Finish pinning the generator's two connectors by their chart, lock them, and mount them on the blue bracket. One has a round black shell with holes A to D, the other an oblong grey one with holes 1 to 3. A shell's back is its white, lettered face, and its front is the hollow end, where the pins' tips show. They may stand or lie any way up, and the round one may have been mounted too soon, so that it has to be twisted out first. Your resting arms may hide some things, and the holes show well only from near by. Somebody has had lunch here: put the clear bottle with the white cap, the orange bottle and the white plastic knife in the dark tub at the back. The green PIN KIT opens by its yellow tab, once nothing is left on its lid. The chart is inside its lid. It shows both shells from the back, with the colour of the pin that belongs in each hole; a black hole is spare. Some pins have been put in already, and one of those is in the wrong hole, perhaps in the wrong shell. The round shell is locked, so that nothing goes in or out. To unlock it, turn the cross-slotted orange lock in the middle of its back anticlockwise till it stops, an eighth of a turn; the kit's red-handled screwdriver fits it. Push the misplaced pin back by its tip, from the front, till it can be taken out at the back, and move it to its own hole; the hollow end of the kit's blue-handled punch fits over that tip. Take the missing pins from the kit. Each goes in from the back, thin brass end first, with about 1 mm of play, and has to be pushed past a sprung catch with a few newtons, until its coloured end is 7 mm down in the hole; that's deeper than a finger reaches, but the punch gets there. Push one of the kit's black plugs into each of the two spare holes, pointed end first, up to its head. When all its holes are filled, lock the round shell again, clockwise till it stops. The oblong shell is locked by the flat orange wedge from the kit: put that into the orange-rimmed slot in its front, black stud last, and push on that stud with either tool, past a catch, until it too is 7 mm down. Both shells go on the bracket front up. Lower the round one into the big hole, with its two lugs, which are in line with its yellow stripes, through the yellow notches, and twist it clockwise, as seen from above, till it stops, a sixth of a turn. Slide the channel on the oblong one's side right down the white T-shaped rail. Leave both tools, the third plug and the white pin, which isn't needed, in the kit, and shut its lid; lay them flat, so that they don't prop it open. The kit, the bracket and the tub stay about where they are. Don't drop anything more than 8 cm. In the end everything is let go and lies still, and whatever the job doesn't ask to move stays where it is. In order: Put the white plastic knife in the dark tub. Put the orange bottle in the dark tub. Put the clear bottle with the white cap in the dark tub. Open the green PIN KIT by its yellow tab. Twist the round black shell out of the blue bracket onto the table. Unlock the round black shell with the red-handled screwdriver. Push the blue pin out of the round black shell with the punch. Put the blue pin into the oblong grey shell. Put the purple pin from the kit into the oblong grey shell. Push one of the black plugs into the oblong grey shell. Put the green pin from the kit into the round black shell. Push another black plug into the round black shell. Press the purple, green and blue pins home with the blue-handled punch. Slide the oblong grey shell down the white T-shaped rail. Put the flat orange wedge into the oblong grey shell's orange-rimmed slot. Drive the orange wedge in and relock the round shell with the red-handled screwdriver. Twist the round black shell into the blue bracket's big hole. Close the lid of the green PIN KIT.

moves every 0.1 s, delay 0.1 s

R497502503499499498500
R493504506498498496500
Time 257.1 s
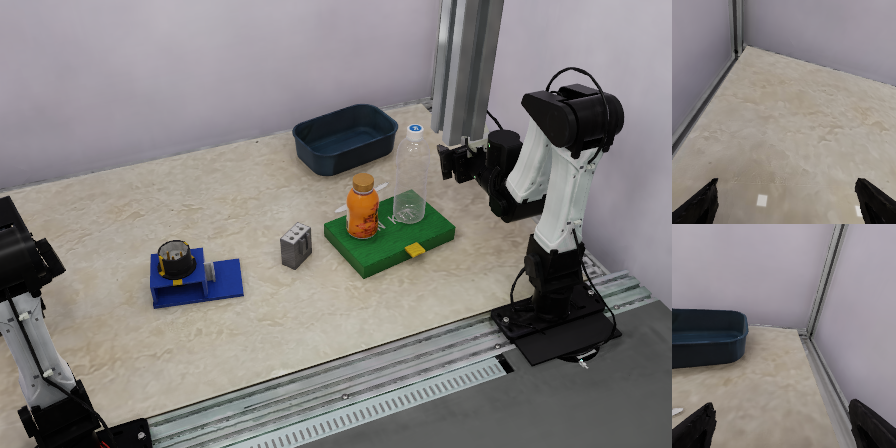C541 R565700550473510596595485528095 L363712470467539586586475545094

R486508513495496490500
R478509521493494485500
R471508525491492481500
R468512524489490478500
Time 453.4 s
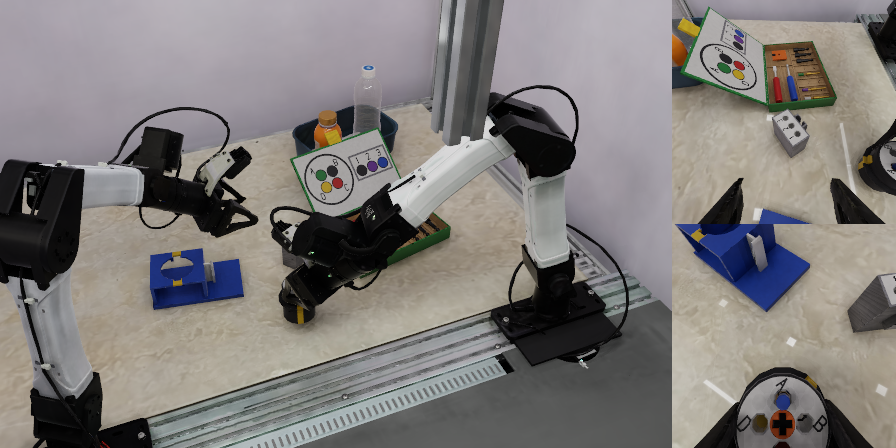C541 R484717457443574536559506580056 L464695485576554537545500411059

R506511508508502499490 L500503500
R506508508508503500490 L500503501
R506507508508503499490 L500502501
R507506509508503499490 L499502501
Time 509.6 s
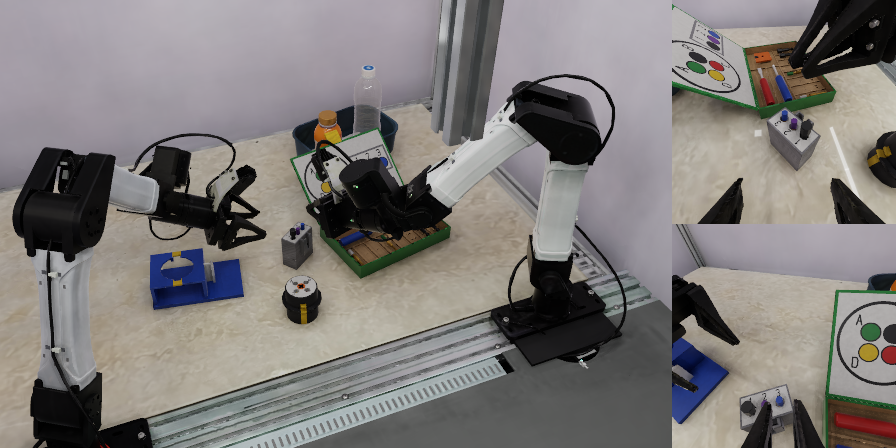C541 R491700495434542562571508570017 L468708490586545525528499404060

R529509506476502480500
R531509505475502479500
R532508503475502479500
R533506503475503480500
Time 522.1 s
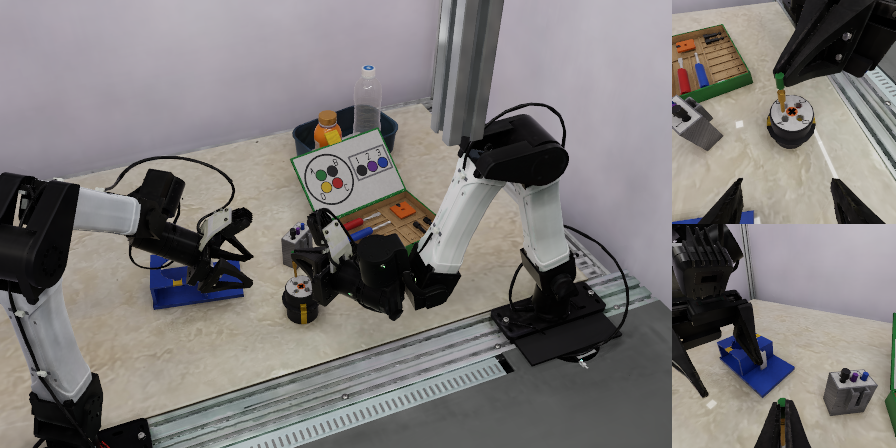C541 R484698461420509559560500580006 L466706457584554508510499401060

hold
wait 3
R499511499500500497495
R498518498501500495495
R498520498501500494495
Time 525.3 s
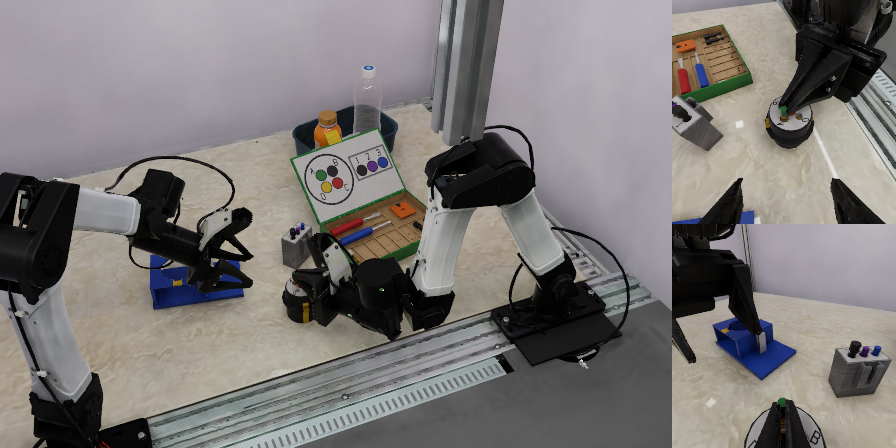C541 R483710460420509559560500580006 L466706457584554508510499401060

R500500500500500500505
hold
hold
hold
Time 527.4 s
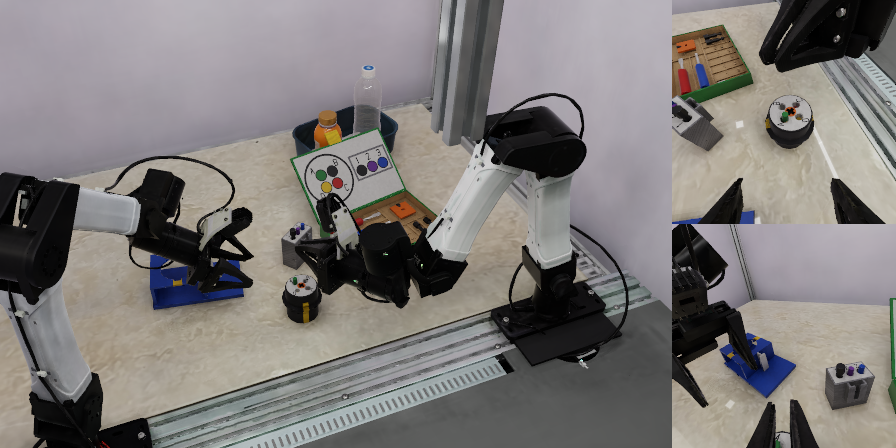C541 R487696464421515559561514578013 L466706457584554508510499401060

R531516528484502480505
R533517528483502479500
R535516530482502477500
R535514530481502477500
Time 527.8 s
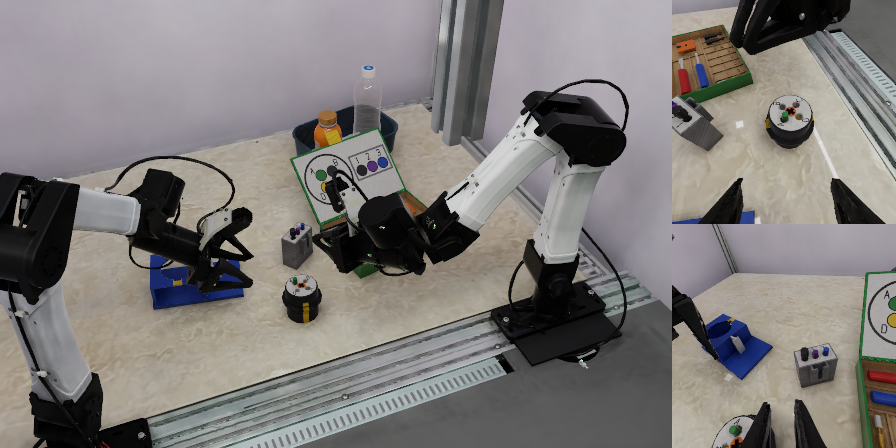C541 R495699473426536557565515574019 L466706457584554508510499401060

R535509529480502478500
R535506527479502479500
R536506526479501478500
R537506525478501478500
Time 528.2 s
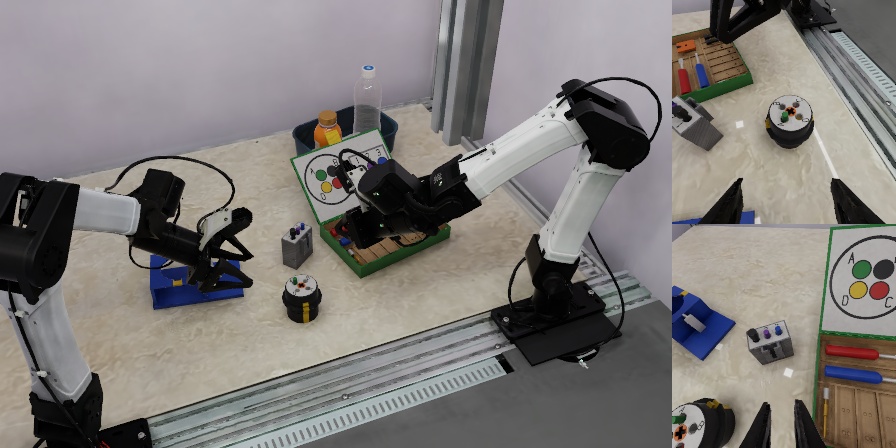C541 R504703484439560552571513569019 L466706457584554508510499401060

R538505524478500479500
R538504522479499479500
R538504521479498479500
R537504520479497479500
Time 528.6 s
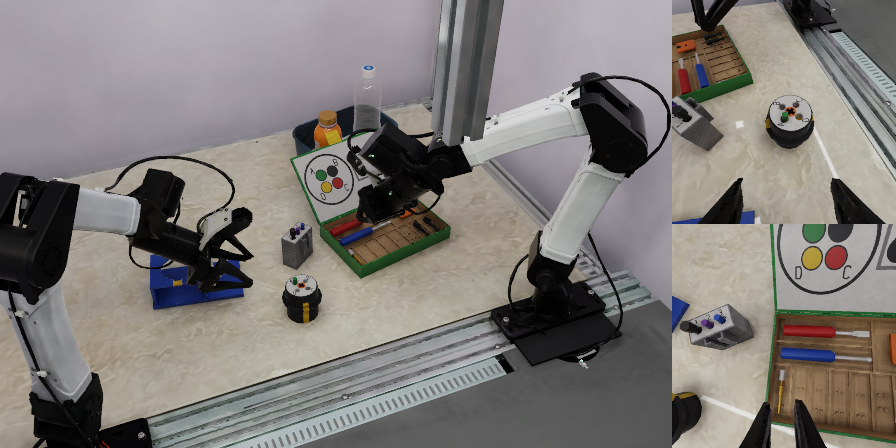C541 R515705494455580540578513561019 L466706457584554508510499401060

R538507521479497478500
R540507520478497477500
R540505519478497478500
R540503519478497478500
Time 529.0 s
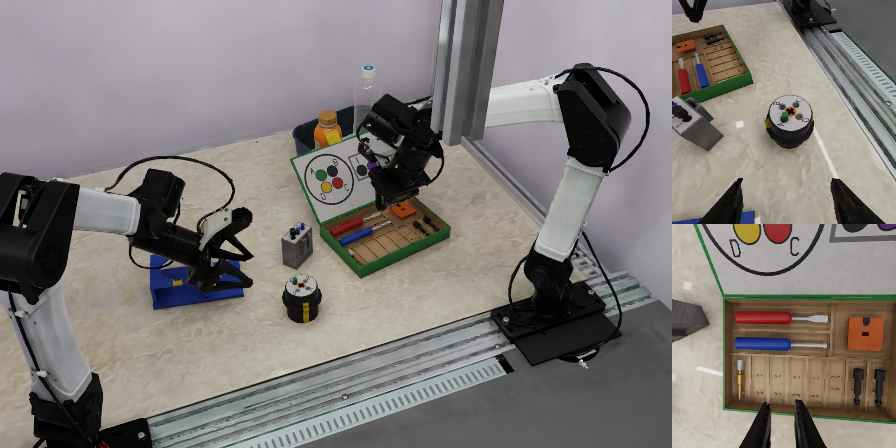C541 R524707503473593524582509557019 L466706457584554508510499401060

R541503518478497479500
R540502516479497479500
R532500508483497484500
R528502504485497487500
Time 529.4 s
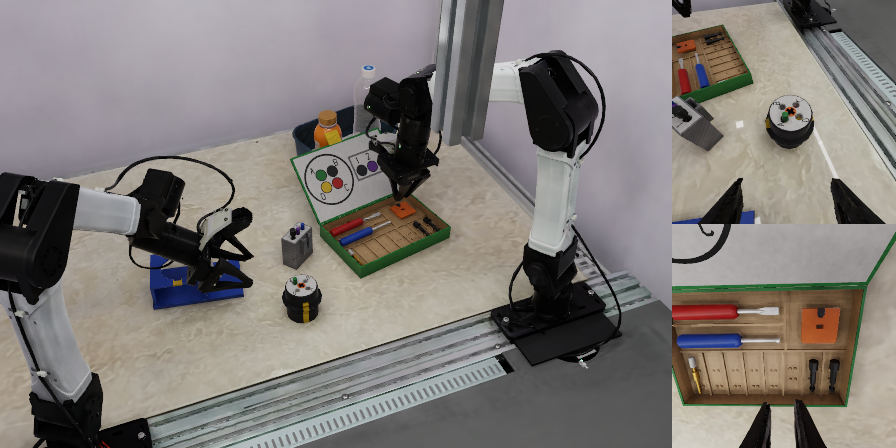C541 R534710512493600506584503553019 L466706457584554508510499401060

R525503502487497489500
R521503503490498491500
R516506503492499494500
R512506500495498496500
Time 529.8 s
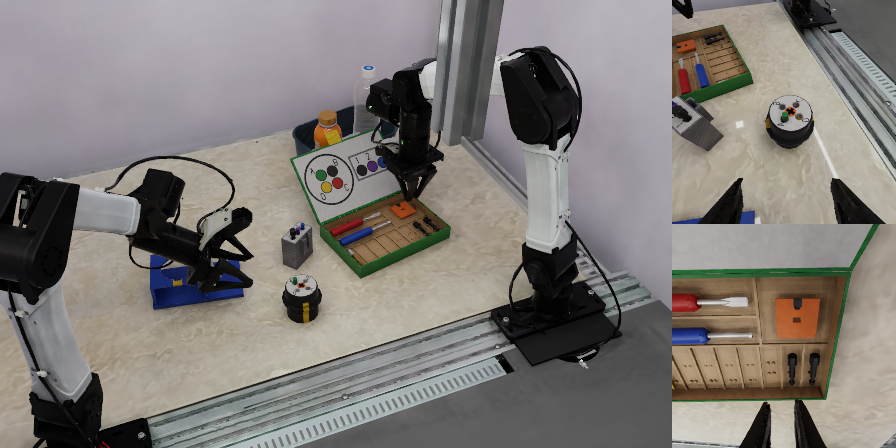C541 R539713514502600496584500554019 L466706457584554508510499401060

R509505500497498498500
R508506500497499498500
R508509500497499498500
R509511499497499498500
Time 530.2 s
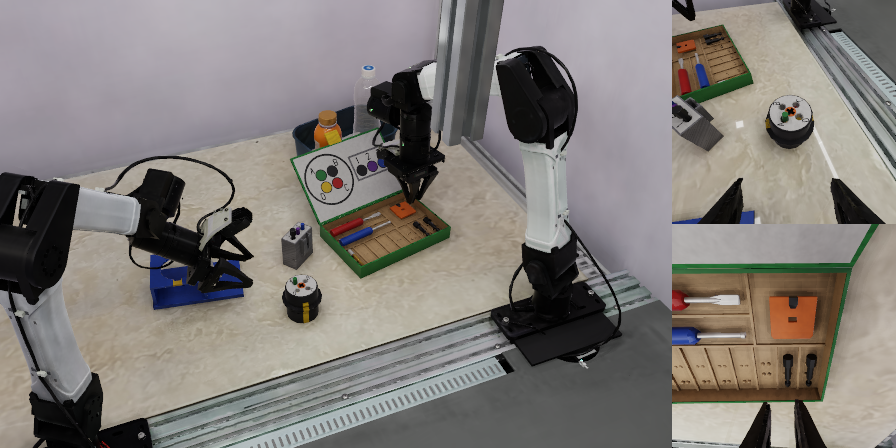C541 R540714515504600494584500555019 L466706457584554508510499401060

R508512499497499498500
R507509499498499498500
R506506500
R507504500
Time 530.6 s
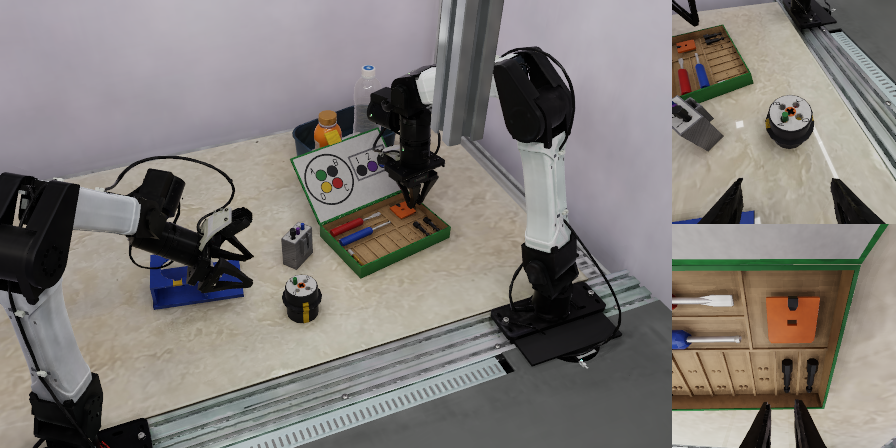C541 R540717514505600494584500555019 L466706457584554508510499401060

R507502499
R507502499
R507502498497500498500
R506502499
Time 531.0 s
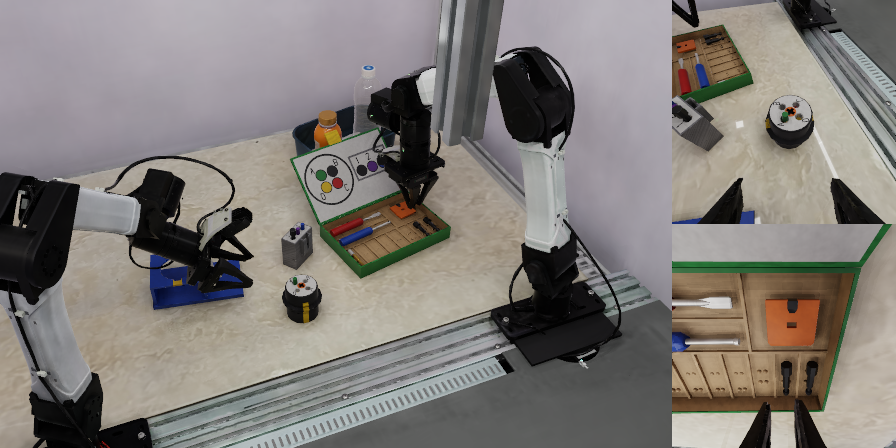C541 R541717515505600494583500555019 L466706457584554508510499401060

R504501498
R503499498
R502499497
R501499498
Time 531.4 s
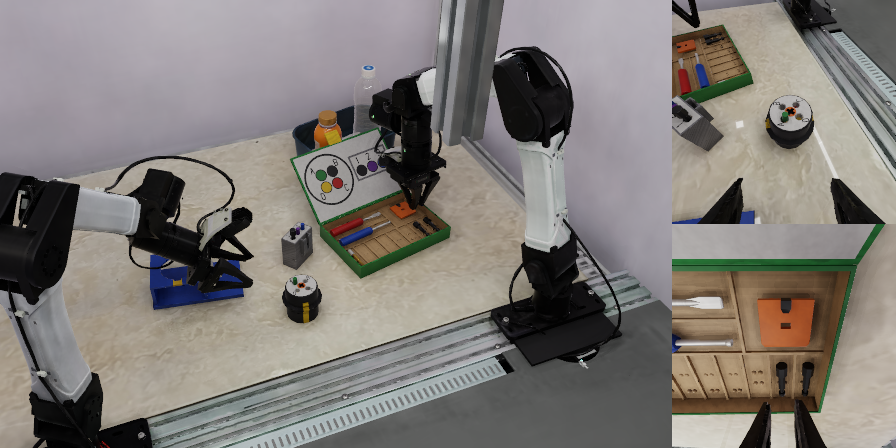C541 R542718515505600492583500555019 L466706457584554508510499401060

hold
hold
hold
hold
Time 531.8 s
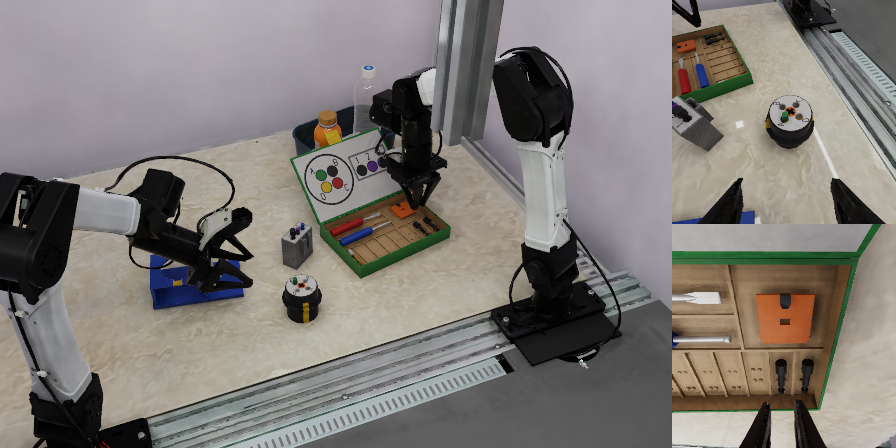C541 R542718515506599492583499555019 L466706457584554508510499401060

hold
R499504500
R499510499501500501500
R499516499
R498520501
R495518504502500503500
R494516505503500503500
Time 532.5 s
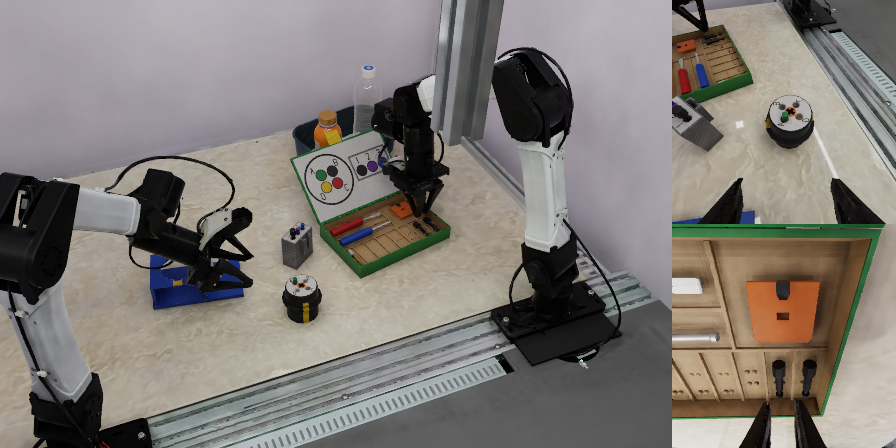C541 R544722513508599490583499555019 L466706457584554508510499401060

R494512505502500503500
R494510505502500502500
R495510505
R496512504
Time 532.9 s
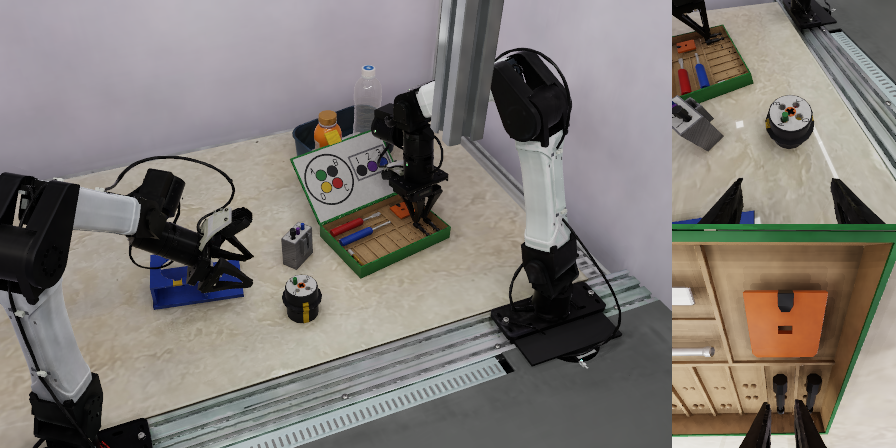C541 R543725513507599491583500555019 L466706457584554508510499401060

R496512503
R496510503
R496509504
R496507503
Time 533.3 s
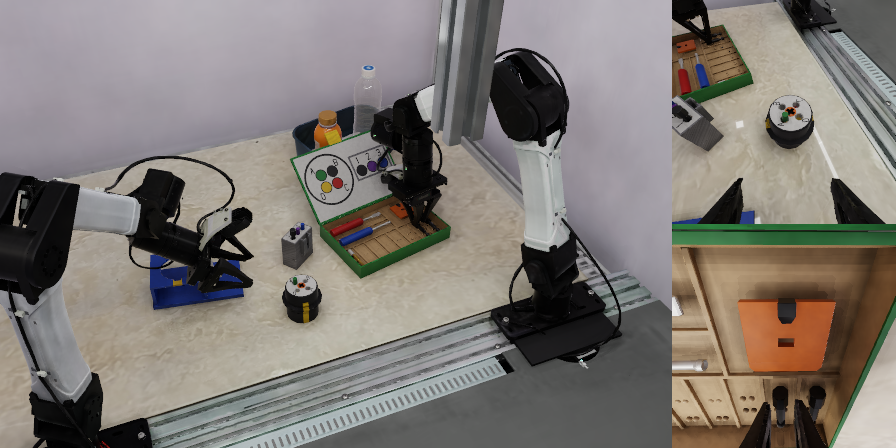C541 R543727513507599491583500555019 L466706457584554508510499401060

R497505503
R497504503
R497503503
R497503502
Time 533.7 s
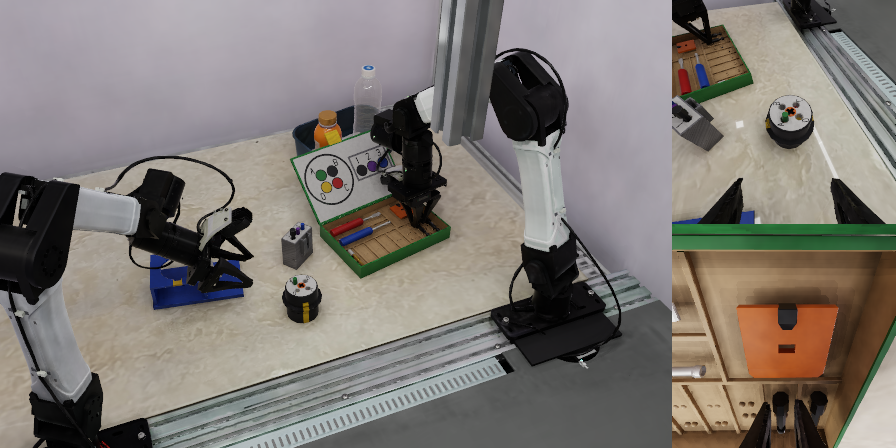C541 R543728513506599491583500555019 L466706457584554508510499401060

R497503502
R498503502501500501482
R498502501501500501482
R499501501501500501490
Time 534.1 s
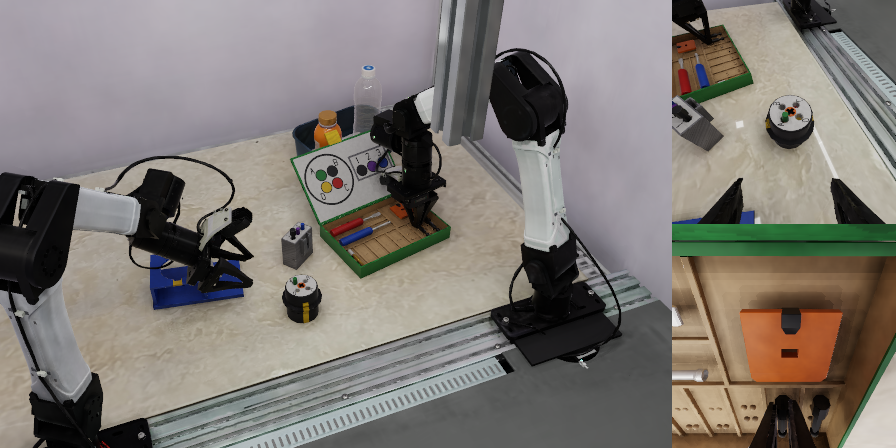C541 R542728514505599491583500555010 L466706457584554508510499401060

R500501501501500500491
R500501501501500500491
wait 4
R500487501
R500473500
R498461499501500501491
R496449499501499503491
R491448495503495508491
R488451488504492512491
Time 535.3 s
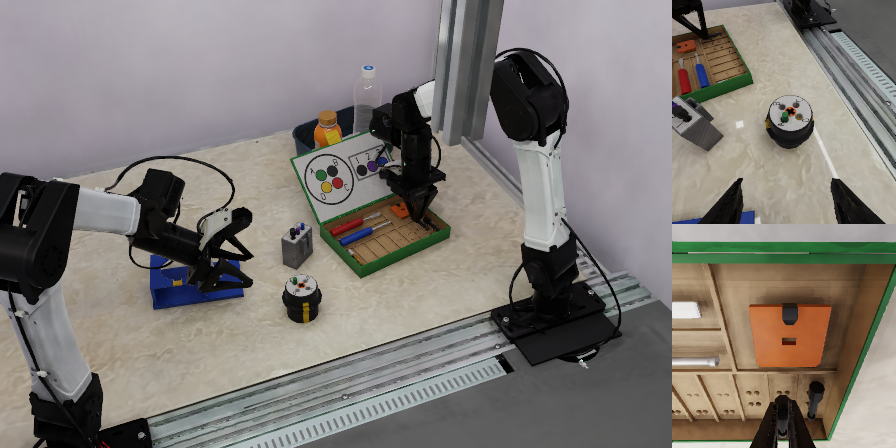C541 R542724514505600492583501555010 L466706457584554508510499401060

R482461480504488517491
R476469474504484521491
R473477470504482523491
R469479473505481525491
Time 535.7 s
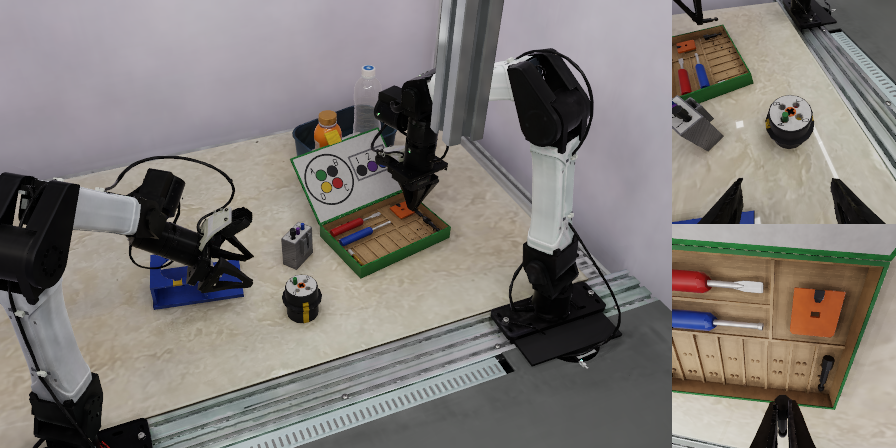C541 R538715509493600495577509563010 L466706458584554508510499401060

R465478476507481527491
R463476478507481528491
R462476478508480529491
R462475478508480529491
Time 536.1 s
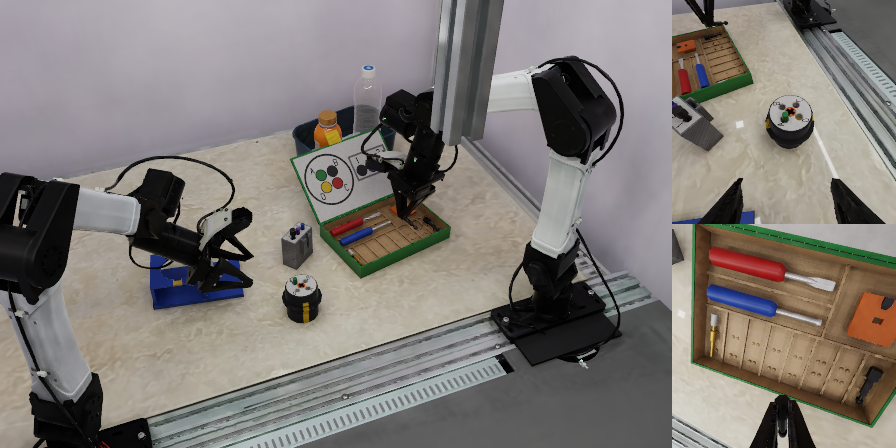C541 R532713501474596495564521574010 L466706458584554508510499401060

R461474478508480530491
R461473477508480530491
R460472477508480531491
R460471477508479531491
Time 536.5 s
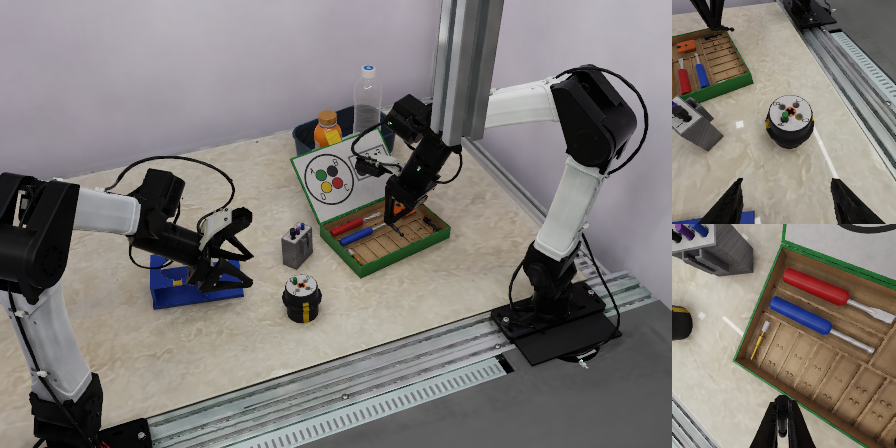C541 R524710493452587493543530585010 L466706458584554508510499401060

R460469476508479531491
R460468476508479532491
R461467475508479532491
R461466474508479533491
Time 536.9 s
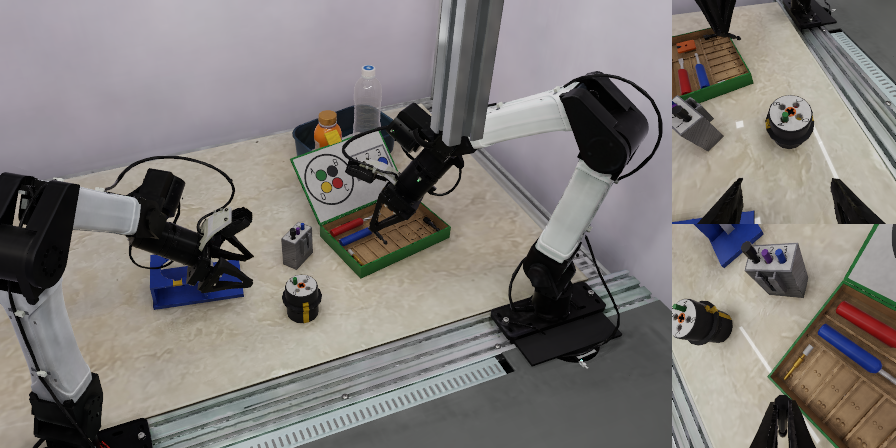C541 R517709487437577488524534591010 L466706458584554508510499401060

R461464475509479533491
R462462474509479534491
R463461474509479534491
R463461473509479534491
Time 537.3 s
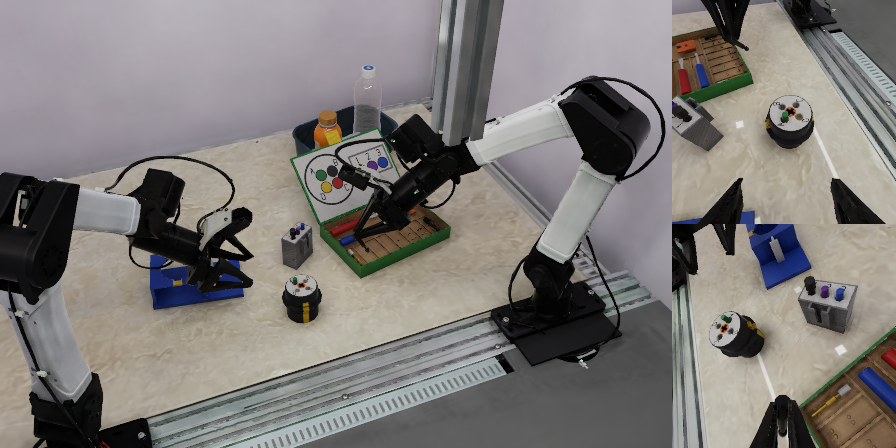C541 R509706480424562480501533595010 L466706458584554508510499401060

R464462473509479534491
R465465472509478533491
R467467472508479532491
R468465471509479533491
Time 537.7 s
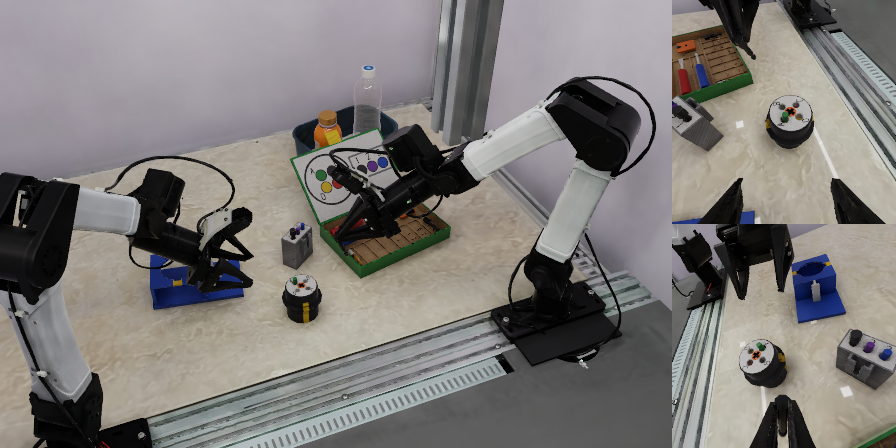C541 R501702473416544469479526594010 L466706458584554508510499401060

R469464471509479533491
R470463470509479534491
R474467474508481530491
R479471477507483528491
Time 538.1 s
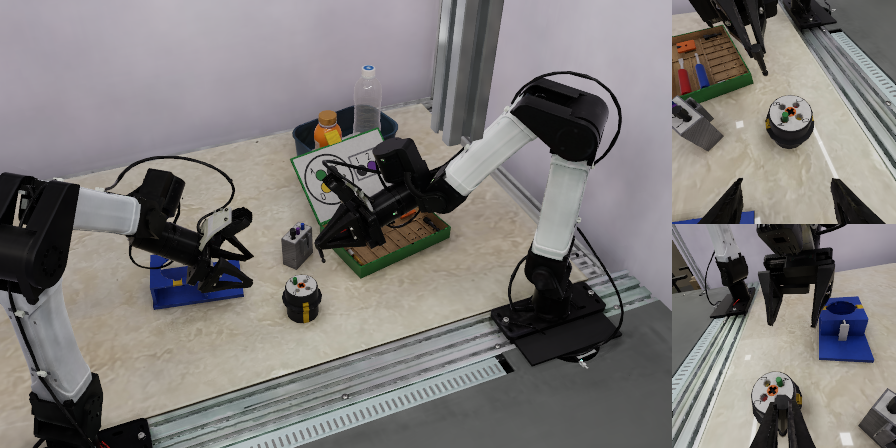C541 R493700466414526456459514590010 L466706458584554508510499401060

R486477484506488522491
R490482489504491517491
R493487492503494513491
R495492493502495510491
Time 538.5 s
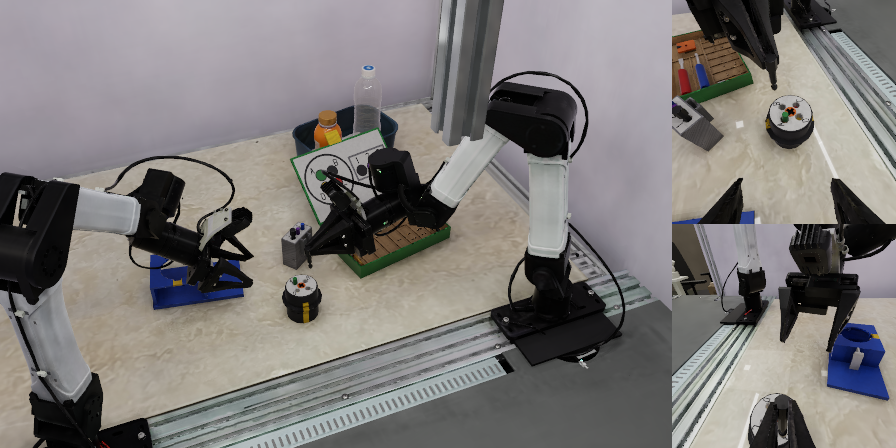C541 R490699463415515449449504586010 L466706458584554508510499401060

R496496493502496507491
R498496493501496506491
R498496493501497505491
R498497493501497505491
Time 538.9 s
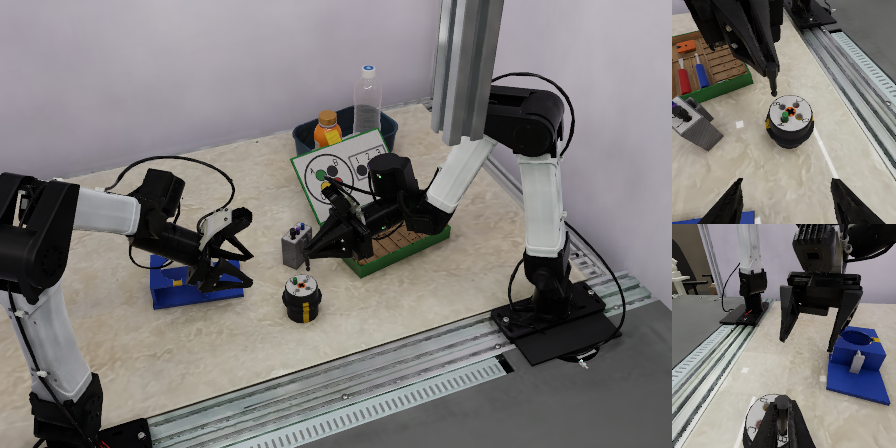C541 R489701463415513449449501586010 L466706458584554508510499401060

R498498493501497504491
R497497494501497504491
R497495495501497504491
R497493495501497504491
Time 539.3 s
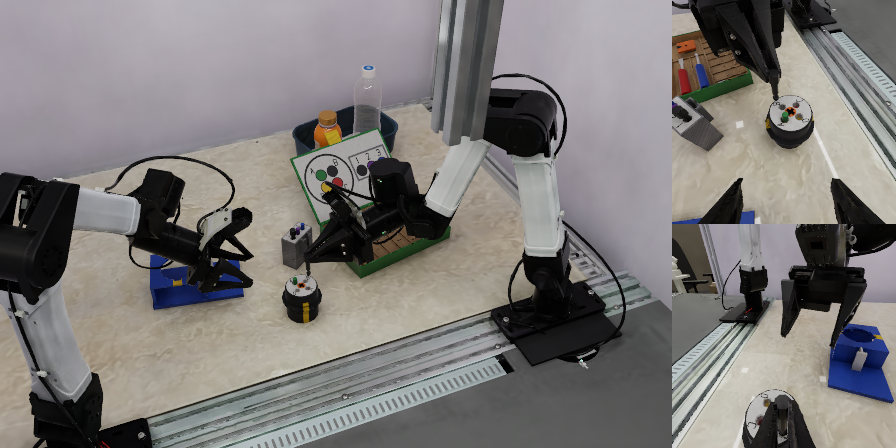C541 R490703462415513449448501586010 L466706458584554508510499401060

R497492494501497504491
R497491494501497504491
R497491494501497504491
R497492494500497504491
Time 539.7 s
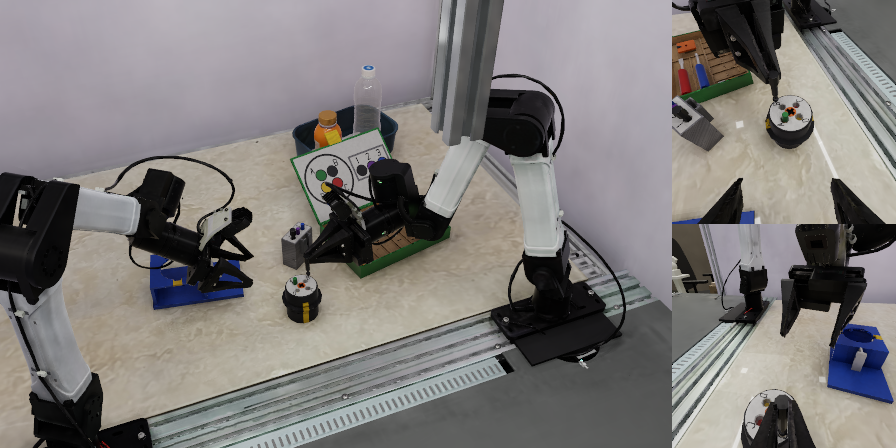C541 R489703462415513449448500586010 L466706458584554508510499401060

R498492495500497503491
R498494497500498502491
R498494500
R497495501
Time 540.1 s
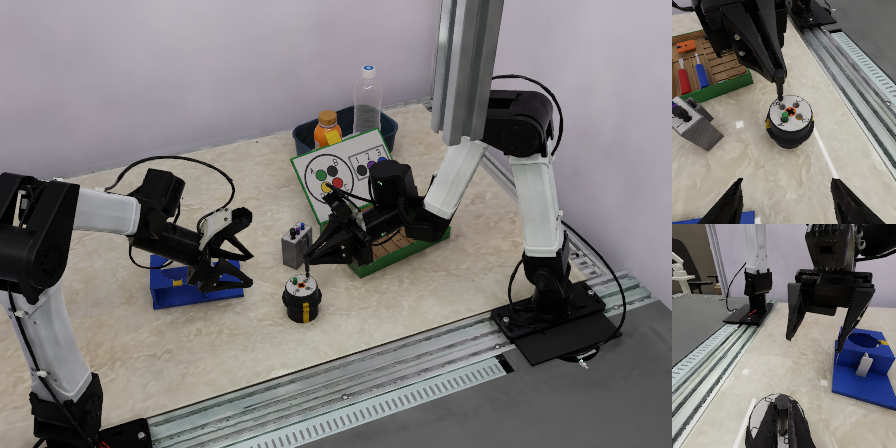C541 R489703461416511447446500584010 L466706458584554508510499401060

R497495501
R497495501
R498497501
R499498501
